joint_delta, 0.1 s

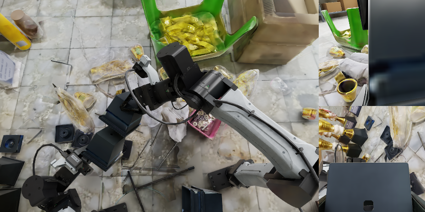R joints 27 93 88 -39 -46 30, 318 30 292, 11 87 -48, 37 -49 -79, 73. L joints 18 66 11 47 74 12, 260 185 178, 56 -83 -4, -83 -56 -7, 6. Camera 148 1 765, 28 -9 -96, -30 -95 0

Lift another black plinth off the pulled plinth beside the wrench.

R481451491393471375459 L500500500500500500494
